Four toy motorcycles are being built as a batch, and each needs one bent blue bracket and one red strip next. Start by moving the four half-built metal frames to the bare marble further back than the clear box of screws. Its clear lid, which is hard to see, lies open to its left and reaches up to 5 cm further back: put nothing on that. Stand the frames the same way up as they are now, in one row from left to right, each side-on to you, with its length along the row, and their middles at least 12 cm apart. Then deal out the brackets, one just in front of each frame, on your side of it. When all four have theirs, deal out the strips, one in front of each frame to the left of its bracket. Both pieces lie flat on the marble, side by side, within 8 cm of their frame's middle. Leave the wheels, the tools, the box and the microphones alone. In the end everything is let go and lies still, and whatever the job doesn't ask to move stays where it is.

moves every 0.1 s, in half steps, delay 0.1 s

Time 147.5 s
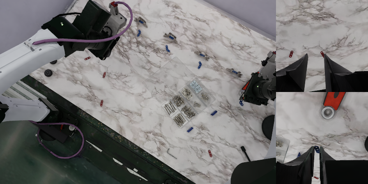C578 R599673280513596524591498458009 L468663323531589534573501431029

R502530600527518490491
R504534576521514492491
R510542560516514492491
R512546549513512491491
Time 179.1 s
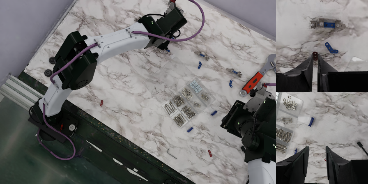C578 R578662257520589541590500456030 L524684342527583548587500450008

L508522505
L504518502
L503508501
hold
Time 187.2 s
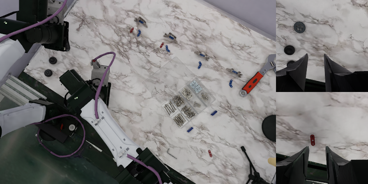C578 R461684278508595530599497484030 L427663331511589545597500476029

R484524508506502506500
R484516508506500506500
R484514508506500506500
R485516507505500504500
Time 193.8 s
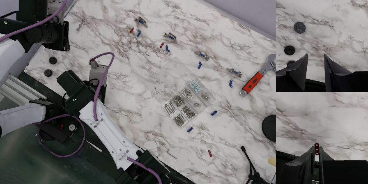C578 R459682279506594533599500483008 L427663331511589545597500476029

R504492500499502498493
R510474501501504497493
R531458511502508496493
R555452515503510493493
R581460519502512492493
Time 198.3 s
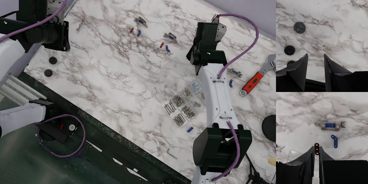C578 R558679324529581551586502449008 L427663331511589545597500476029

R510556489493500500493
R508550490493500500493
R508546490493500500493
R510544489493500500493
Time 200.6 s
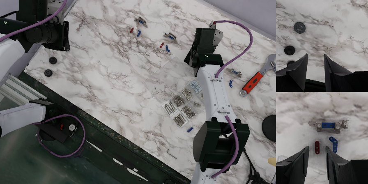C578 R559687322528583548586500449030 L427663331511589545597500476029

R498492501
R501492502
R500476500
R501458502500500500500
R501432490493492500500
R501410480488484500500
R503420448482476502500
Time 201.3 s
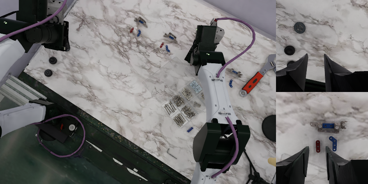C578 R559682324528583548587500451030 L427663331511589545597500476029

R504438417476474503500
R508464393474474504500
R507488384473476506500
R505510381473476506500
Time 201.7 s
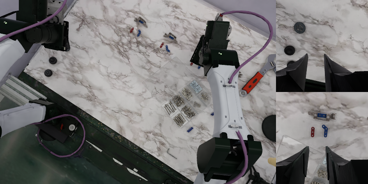C578 R560671315523586546592497460030 L427663331511589545597500476029

R502520387474476504500
R501520390474476504500
R503514396479476504500
R505508400482476505500
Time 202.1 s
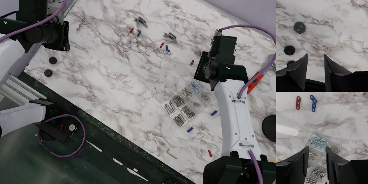C578 R562672299517591538595494470030 L427663331511589545597500476029

R504508395482476505500
R504508398482476505500
R503510396480476506500
R501514395478476507500
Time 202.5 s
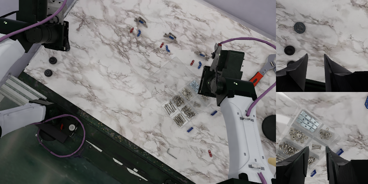C578 R563671285513593534598493481030 L427663331511589545597500476029

R501518390477476508500
R501518386475476506500
R499518384474476507500
R497518383474476507500
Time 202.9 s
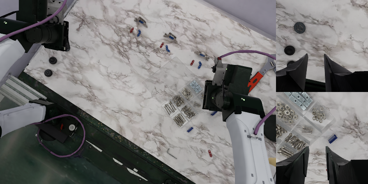C578 R565671272511595529599492491030 L427663331511589545597500476029

R497518383474476507500
R495520380472476508500
R495518380472476508500
R495518380473476510500
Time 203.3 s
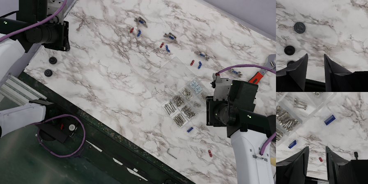C578 R567671258508597523600491502030 L427663331511589545597500476029

R493518378471476511500
R492522377471476511500
R491526382471478511500
R487526406476482511500
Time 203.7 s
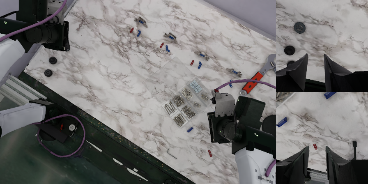C578 R569671244506598517599492512030 L427663331511589545597500476029

R486530419476482511500
R484534430476484511500
R485540431476484511500
R485536436476486511500
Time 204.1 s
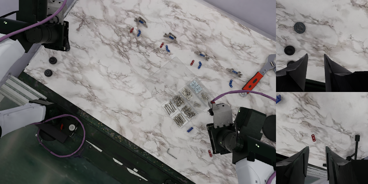C578 R569673235505599512598493520030 L427663331511589545597500476029

R486530445480490510500
R488528455482492509500
R487530458482494509500
R486532464482494509500
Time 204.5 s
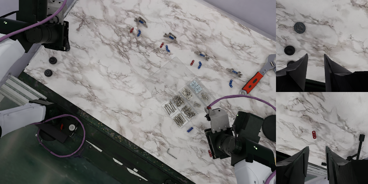C578 R569676231503600508597495525030 L427663331511589545597500476029

R487534465482494509500
R488538467482494509500
R488538467482494509500
R487534468482496509500
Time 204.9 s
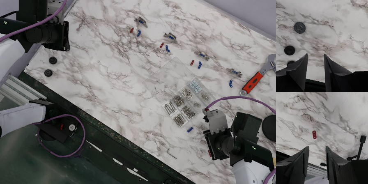C578 R569677230503600507596496529030 L427663331511589545597500476029

R488528470484498508500
R487524473484500508500
R486524471484500508500
R486524471484500508500
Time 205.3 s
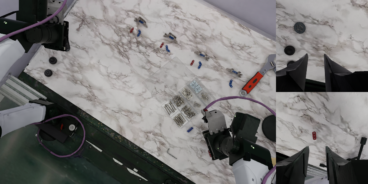C578 R569678230502600506595496530030 L427663331511589545597500476029

R487520473485500507500
R490512480492500505500
R494504487495500503500
R495500492
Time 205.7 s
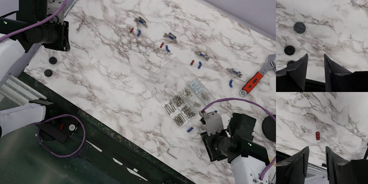C578 R568681227500600500595500530030 L427663331511589545597500476029

R497498495
R498498497
hold
hold
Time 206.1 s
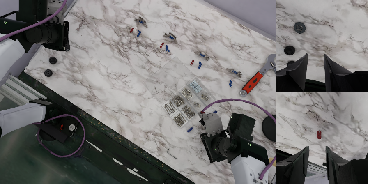C578 R567681226499600499595501530030 L427663331511589545597500476029

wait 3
R506512498500502500500
R511524495500504500500
R511524495
R511530498
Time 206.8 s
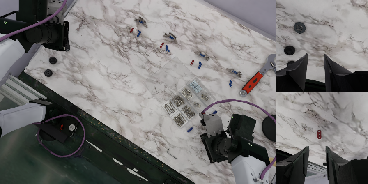C578 R568683225498600497596503528030 L427663331511589545597500476029

R508530505
R509530506505500497500
R507524507
R508520509505500497500
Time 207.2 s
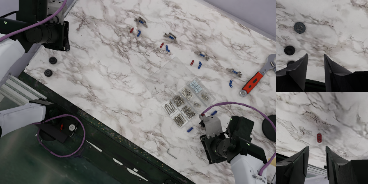C578 R568686224498600497596503528030 L427663331511589545597500476029

R508520512506500498500
R506520510
R505522508
R505522508
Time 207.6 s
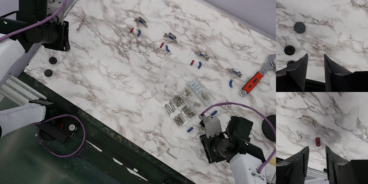C578 R569689224498600497596502528030 L427663331511589545597500476029

R504518507
R504514507
R503510508
R504510507
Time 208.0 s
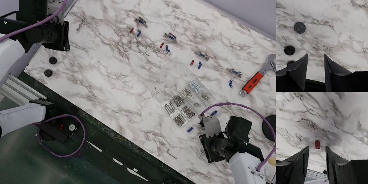C578 R569690224498600497596502528029 L427663331511589545597500476029

R504510507
R504510507
R504510507
R504510507
R504510507
R504510507
R504510507
R504510507
R504510507
R504510507
R503510508503500498470
R503510508503500498470
R502510506503500498482
R500510504502500499493
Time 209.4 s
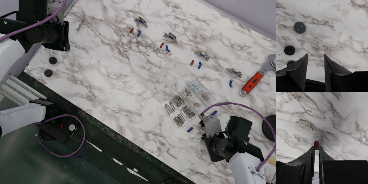C578 R569690224499600498596501528008 L427663331511589545597500476029

R500510504503500501493
R500510504503500501493
R500496504
R500482504
R499468503
R500454504
R501456509
R505462516508500497493
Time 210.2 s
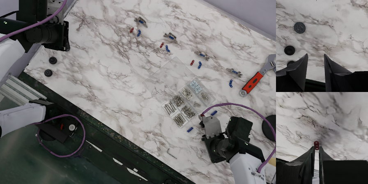C578 R569688223498600496596503528008 L427663331511589545597500476029

R503476512506500498493
R503480512
R504482514506500498493
R504482514506500498493
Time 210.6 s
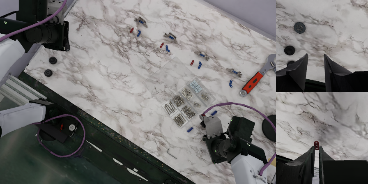C578 R569687223499600497596502528008 L427663331511589545597500476029

R504484514506500498493
R503488512
R500494507
hold
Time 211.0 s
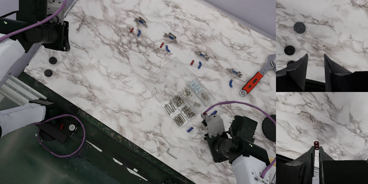C578 R570684225500600499596500528008 L427663331511589545597500476029

hold
hold
hold
R500486504503506498493
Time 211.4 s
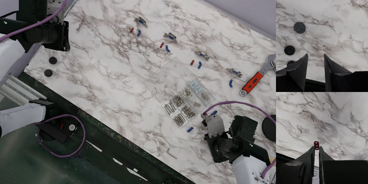C578 R569684225499600499596501528008 L427663331511589545597500476029

R502470506508512497493
R508454528514522496493
R512444545519530497493
R519456564518534498493
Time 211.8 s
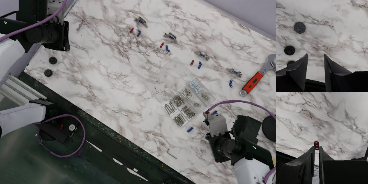C578 R570680228501600503597499524008 L427663331511589545597500476029

R519472571514534500493
R519492574511534502493
R518506576509532504493
R518512581511530502493
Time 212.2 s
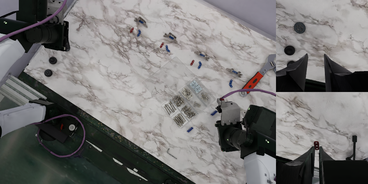C578 R574673238503599512599496510008 L427663331511589545597500476029

R525508591516530499493
R527508599518530498493
R527508601519530497493
R524508604519530497493
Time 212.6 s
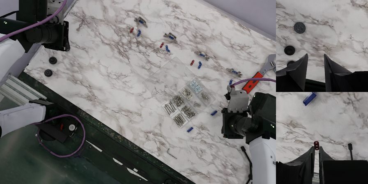C578 R579674251505598517600496495008 L427663331511589545597500476029

R524510604519530497493
R524508604519530497493
R526508604519530497493
R528508603519530497493
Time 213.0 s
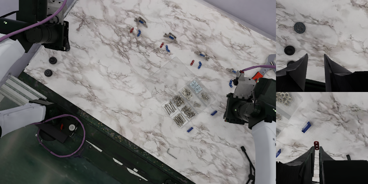C578 R582674265508597524598497483008 L427663331511589545597500476029

R528508603520530494493
R528510603520530494493
R528510603520530494493
R529510605519530493493
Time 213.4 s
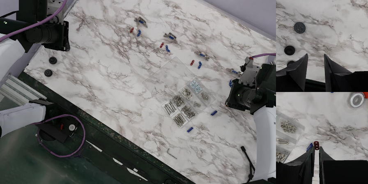C578 R585674276510595530596498472008 L427663331511589545597500476029

R533508604519532493493
R532514603519532493493
R532520598519532493493
R525520572515526493493
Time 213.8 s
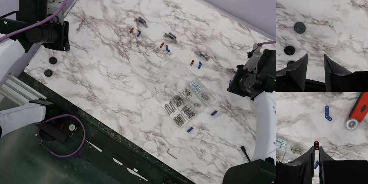C578 R589674290515592535592500461008 L427663331511589545597500476029

R521532558512522492493
R518536550510518494493
R519538552512516492493
R517536549509512492493
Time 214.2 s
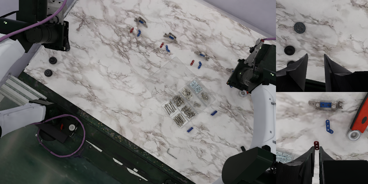C578 R591678296518591537588502453008 L427663331511589545597500476029

R512534537509510492493
R512528533509508492493
R511526529509506492493
R510528522506506491493
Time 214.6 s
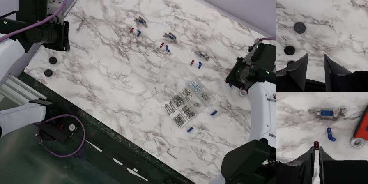C578 R592681299519591538587502451008 L427663331511589545597500476029

R506536517503506493493
R506544513501506494493
R504548510501504494493
R503544508501504494493
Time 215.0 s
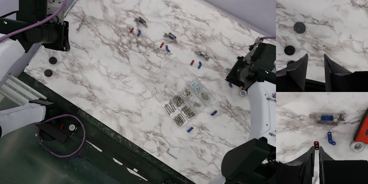C578 R592682301520590540587502450008 L427663331511589545597500476029

R502538506500504496493
R503532508501504494493
R503530508501504494493
R503530508501504494493
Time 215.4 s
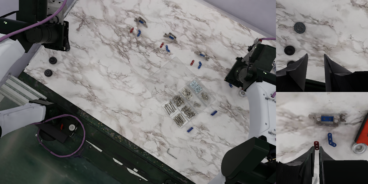C578 R592683301520590540587502450008 L427663331511589545597500476029

R502530506500504496493
R500528504
R500518504
R501506502
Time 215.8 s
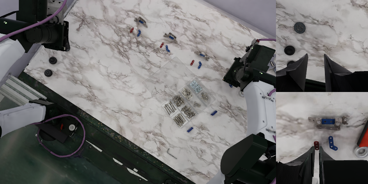C578 R592687301522589539586501450008 L427663331511589545597500476029

R504498502
R503494501
R502496499
R501496497
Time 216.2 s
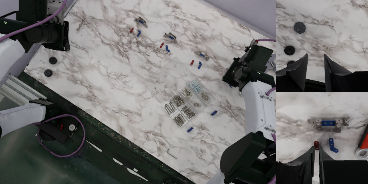C578 R593687302523589539586501449008 L427663331511589545597500476029

R499496498
R499496498
R499496498
R499496498
R499496498
hold
R499496498500500500523
R499496498500500500523
R499496498500500500520
R500496500
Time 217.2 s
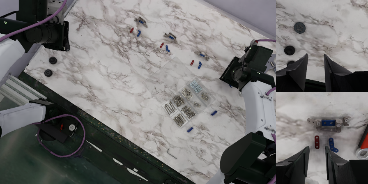C578 R593688302523589539586500449029 L427663331511589545597500476029

R500496500
R500496500
R500496500
R500476500
R500460500
R498430494500498500500
R498402494503496498500
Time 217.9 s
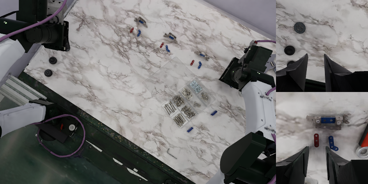C578 R592688300522590537586500449030 L427663331511589545597500476029

R493384481508492497500
R485382469510490496500
R476406447508488497500
R465442427503488501500
